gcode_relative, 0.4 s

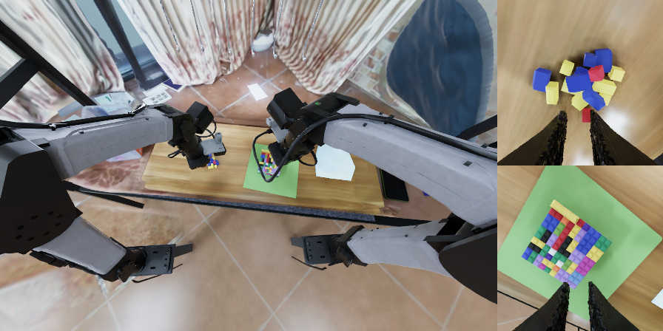R 280 -148 99, 16 5 -99, 34 -94 1, 19. L 313 130 22, 3 -1 -100, -93 -36 -2, 23. Camera 60 -23 555, 40 -4 -92, -5 -100 2

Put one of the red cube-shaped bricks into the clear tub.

T1 G91 G1 X0.0 Y0.0 Z0.0 A0.0 B0.0 C0.0 S19.3
T2 G91 G1 X-0.6 Y0.8 Z0.1 A0.0 B0.0 C0.0 S22.8
